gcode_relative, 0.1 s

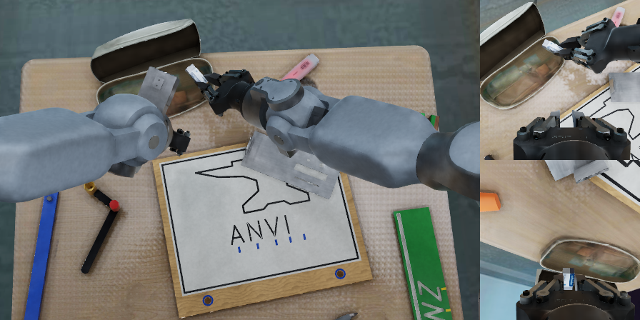R 638 98 68, 52 53 -67, -67 74 6, 16. L 511 145 131, 28 -13 -95, -43 -90 0, 19. Camera 110 50 1324, 28 -1 -96, -4 -100 0

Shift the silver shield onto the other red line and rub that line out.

T1 G91 G1 X3.5 Y2.5 Z-0.1 A0.0 B-1.1 C0.6 S1.9
T2 G91 G1 X0.0 Y0.0 Z0.0 A0.0 B0.0 C0.0 S19.7
